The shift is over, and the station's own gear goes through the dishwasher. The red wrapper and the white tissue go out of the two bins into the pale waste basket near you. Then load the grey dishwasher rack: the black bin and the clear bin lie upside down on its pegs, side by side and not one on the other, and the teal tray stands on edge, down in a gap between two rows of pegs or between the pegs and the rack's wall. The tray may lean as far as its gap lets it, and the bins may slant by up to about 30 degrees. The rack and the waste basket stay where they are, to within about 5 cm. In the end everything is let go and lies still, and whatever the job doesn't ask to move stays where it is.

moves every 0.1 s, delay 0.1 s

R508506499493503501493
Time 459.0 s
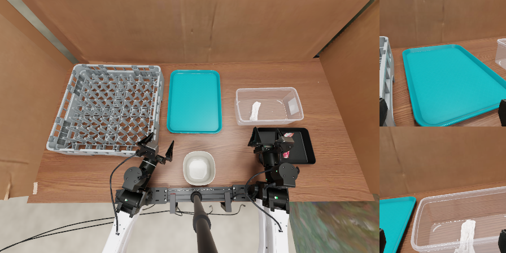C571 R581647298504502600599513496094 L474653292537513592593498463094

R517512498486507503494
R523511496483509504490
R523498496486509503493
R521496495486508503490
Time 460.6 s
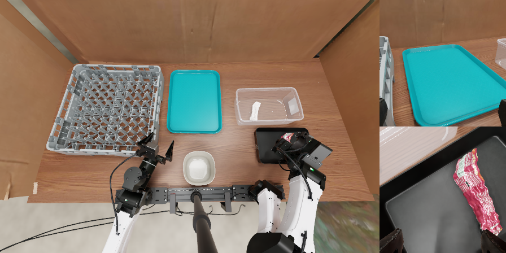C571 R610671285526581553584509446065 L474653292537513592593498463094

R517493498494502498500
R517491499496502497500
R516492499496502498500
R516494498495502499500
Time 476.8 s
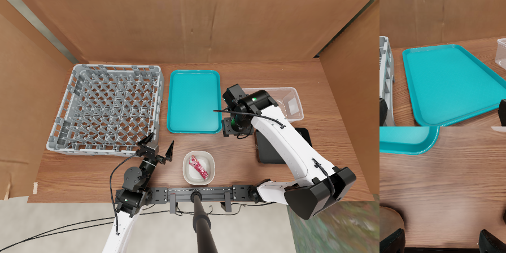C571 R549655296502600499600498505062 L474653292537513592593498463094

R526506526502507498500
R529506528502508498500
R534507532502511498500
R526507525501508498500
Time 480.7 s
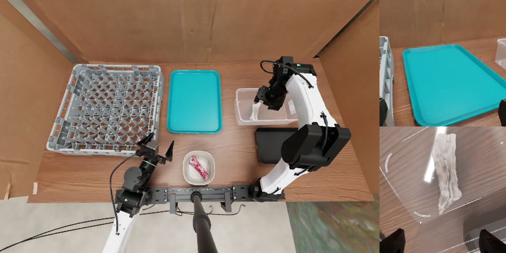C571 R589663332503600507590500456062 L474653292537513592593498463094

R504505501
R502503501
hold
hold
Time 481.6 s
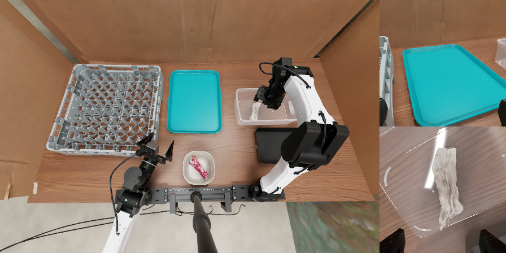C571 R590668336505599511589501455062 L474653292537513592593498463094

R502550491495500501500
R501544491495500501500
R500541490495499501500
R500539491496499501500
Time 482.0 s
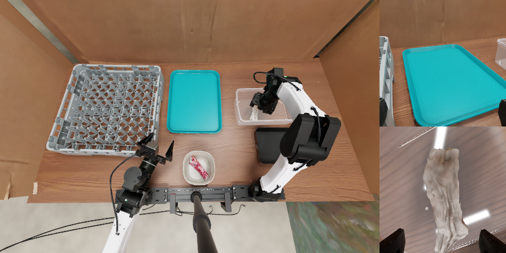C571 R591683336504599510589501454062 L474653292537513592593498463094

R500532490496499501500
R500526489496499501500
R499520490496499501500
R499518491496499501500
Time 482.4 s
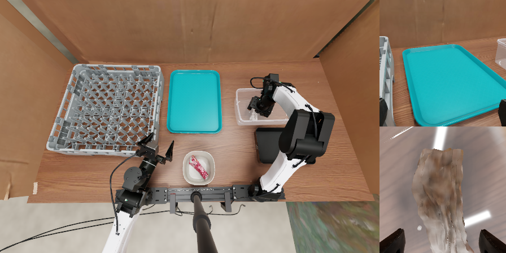C571 R592691337504599510589501454062 L474653292537513592593498463094

R498515491496499501495
R498511490497499500495
R498508490497499500490
R498507490497499500490
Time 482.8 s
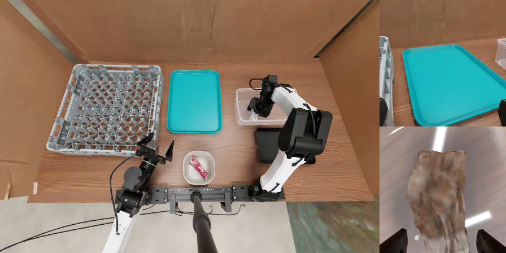C571 R592694337504600509589500454056 L474653292537513592593498463094

R498506491497499501490
R498506491497499501490
R498506491497499501490
R498506491497499501490
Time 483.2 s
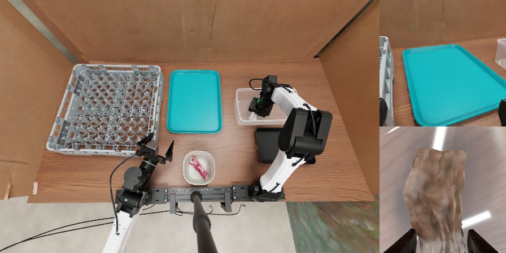C571 R592694337504600509589500454041 L474653292537513592593498463094

R498506491497499501490
R498505492497499501490
R498505492498499501490
R498504493498499501495
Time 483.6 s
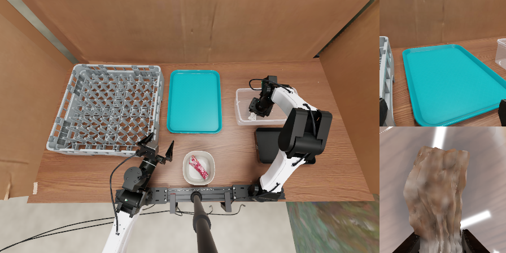C571 R592694336504600509589500454034 L474653292537513592593498463094

R498504492498499501495
R498487492498499501495
R498470491498499501505
R499454493
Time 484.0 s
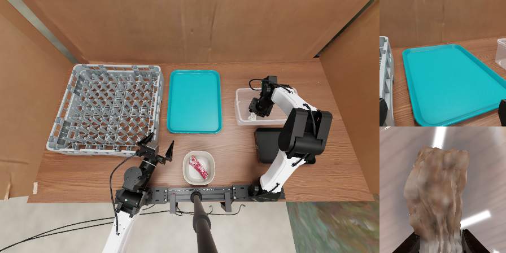C571 R592694334504600506589499454033 L474653292537513592593498463094

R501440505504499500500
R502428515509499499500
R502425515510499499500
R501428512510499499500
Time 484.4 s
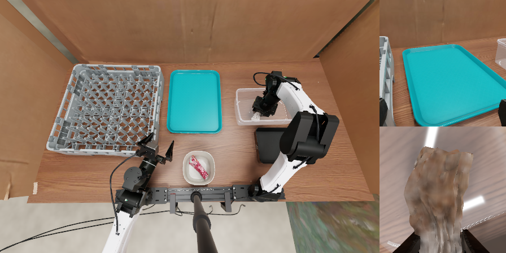C571 R592681330503600499589496454031 L474653292537513592593498463094

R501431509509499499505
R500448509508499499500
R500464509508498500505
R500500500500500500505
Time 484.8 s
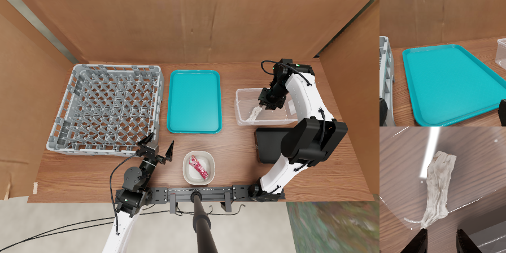C571 R592667332504600502589497454024 L474653292537513592593498463094

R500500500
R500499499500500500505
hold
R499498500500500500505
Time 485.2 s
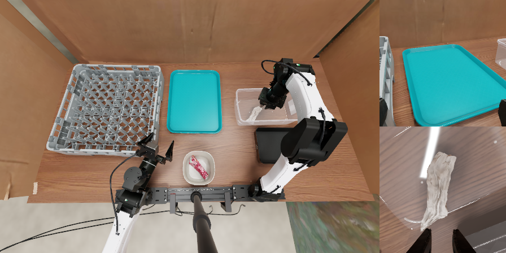C571 R592667332504600501589497454018 L474653292537513592593498463094

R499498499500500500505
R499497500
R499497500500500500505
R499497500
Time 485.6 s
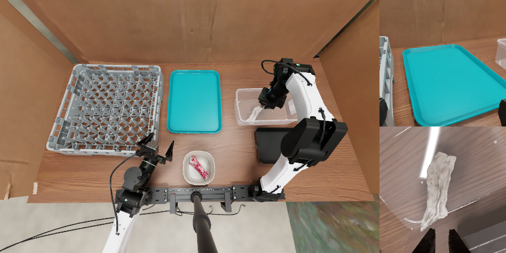C571 R592667332504600501589497454012 L474653292537513592593498463094

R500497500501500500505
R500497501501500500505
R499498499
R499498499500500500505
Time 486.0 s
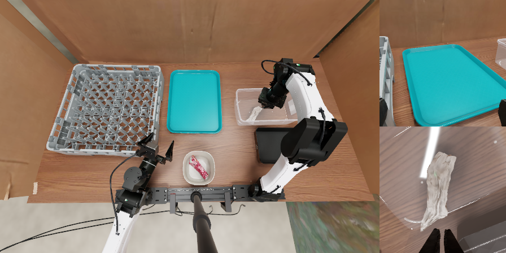C571 R592667332504600501589497454006 L474653292537513592593498463094

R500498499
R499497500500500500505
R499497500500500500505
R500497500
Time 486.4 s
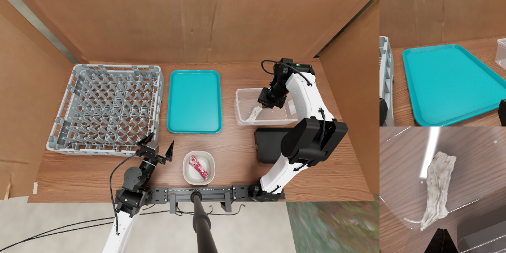C571 R592667332504600501589497454000 L474653292537513592593498463094

R500497501501500500505
R496504499498498502500
R490515496494495505500
R488521496492493507500
R489515496494494506500
R491505498498496504500
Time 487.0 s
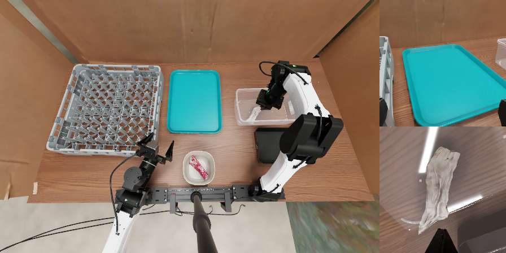C571 R592672331501600496590497456000 L474653292537513592593498463094

R493497500500497503500
R494496499500498502500
R495496500
R495497500
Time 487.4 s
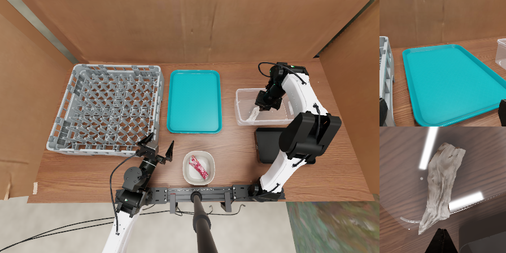C571 R591673331500600494591498458000 L474653292537513592593498463094

R495496500
R495496500
R496496500
R496496500
R495496500
R495496500
R495497500
R496497500
R496496500
R495496500
R495496500
R495496500
R496497500
R496497500
R495496500
R495496500
R495496500
R495496500
R495497500
R497497501
R498497501
R498497501
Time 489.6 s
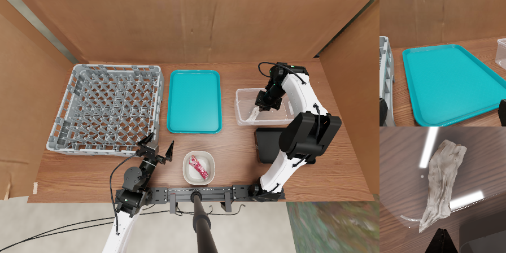C571 R590673330499600494591498458000 L474653292537513592593498463094

R499497501
R498503501500499501540
R497510500498499502540
R497516500497499502540
R497521499496499503520
R497522498496499503510
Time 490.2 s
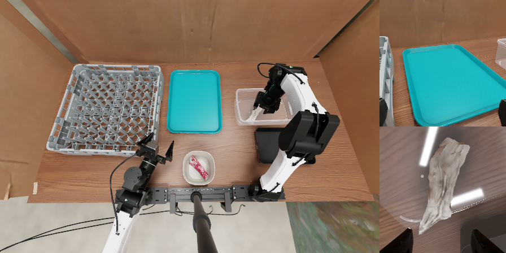C571 R590676330498600491591498459053 L474653292537513592593498463094

R496522498496500503500
R496525498497500502500
R497528499497500502500
R498521498
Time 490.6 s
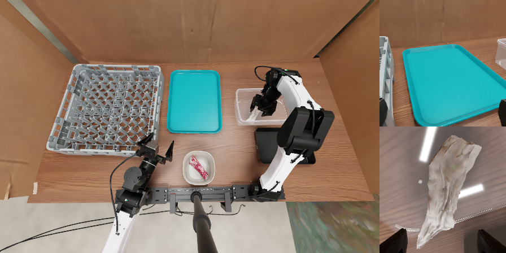C571 R589683330496599488591499459058 L474653292537513592593498463094

R498519498
R498517499
R498517498
R498515497
